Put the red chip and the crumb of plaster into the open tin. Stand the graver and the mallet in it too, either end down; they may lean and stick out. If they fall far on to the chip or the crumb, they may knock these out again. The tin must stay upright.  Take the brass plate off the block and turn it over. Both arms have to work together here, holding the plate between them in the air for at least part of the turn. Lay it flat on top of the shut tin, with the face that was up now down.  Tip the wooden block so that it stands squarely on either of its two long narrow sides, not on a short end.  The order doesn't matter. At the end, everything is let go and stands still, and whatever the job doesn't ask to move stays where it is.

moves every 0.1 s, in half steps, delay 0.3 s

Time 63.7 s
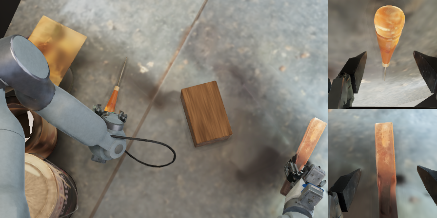C576 R614813290538564567587501451076e569724160 L462826334491586551406475524056e430680314

L498508505500500500460
L501500502500500500460
L501500502500500500469
L501498502500500500469
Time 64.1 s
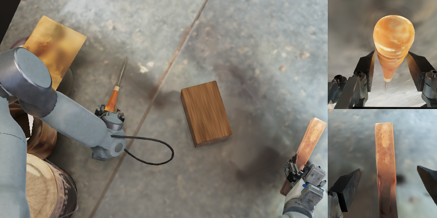C576 R614813290538564567587501451076e569724160 L460831336490585552406475524031e429686311

L500498500500500500469
L502482499
L502464499
L503438501
L500422500
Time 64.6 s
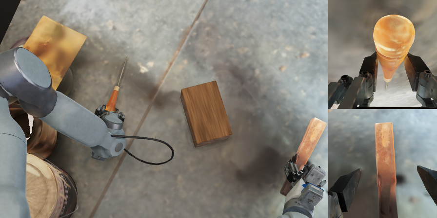C576 R614813290538564567587501451076e569724160 L460830336490585551406475524031e428684312

L502430499
L503446497e469462503
L501474496e478484499
L503492497
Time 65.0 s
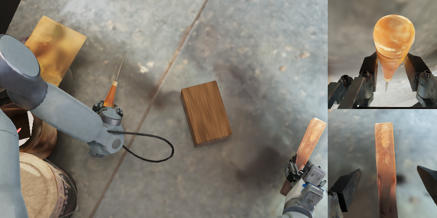C576 R614813290538564567587501451076e569724160 L460817337490585552406475523031e425676314

L504498499
hold
hold
hold
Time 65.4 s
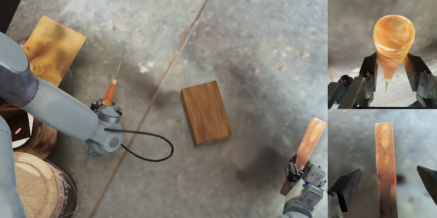C576 R614813290538564567587501451076e569724160 L460814336490585552406475524031e421672314

hold
L500486494497496497490
L498472488494490494490
L495448480488480491490
L499432473485474488490
L502418470484472485490
L500414464482470485490
L498410465482470485490
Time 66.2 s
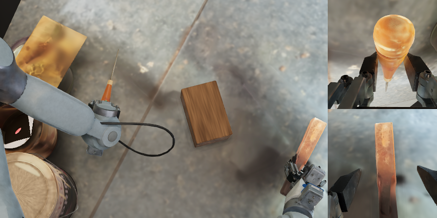C576 R614813290538564567587501451076e569724160 L459805333488589544403481513031e413665312

L503410467483470483490e415458454
L501412466483470483490e417466445
L501412466483470483490
L501410468484470485490
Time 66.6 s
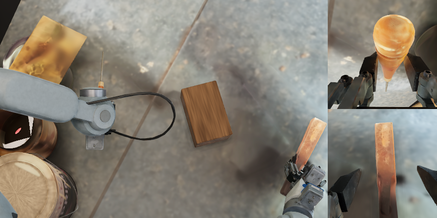C576 R614813290538564567587501451076e569724160 L457788325490595529401492492031e398655306

L500410470484468485490
L496416472483470483490
L488422472483470483490
L478432474484468485490
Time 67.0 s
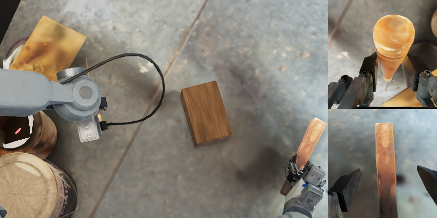C576 R614813290538564567587501451076e569724160 L456770317495599514405500470031e383649293

L474438475484468485490
L464448477484468485490
L457454479484470485490
L448466480482470485490
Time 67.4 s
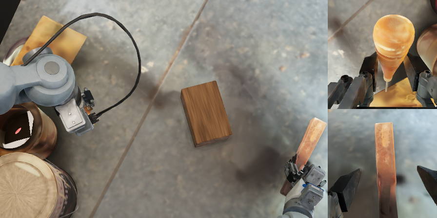C576 R614813290538564567587501451076e569724160 L452756311505600501414504449031e371648277

L442474487485468486490
L436482487485468486490
L434488488485470486490
L433492490485470488490
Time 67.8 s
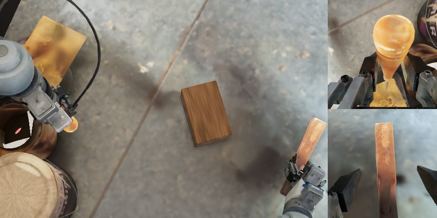C576 R614813290538564567587501451076e569724160 L442748306516598490428505431031e362652258

L438492493486474490490e492494441
L458496496491482493490e496484465
L462500495492486494490
L467498491492486494490
